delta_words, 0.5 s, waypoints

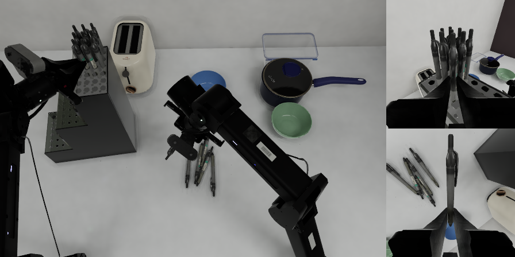R -22 730 359, -22 94 25, -78 -33 53, 9. L -260 537 430, 61 20 76, 78 0 -63, 9. Camera 902, -1 90 44, 100 1 0

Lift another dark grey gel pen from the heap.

R right 1 up 13 near 1 tipnear 1 cw 7 tipleft 4 close 9 L down 2 ccw 1 open 15
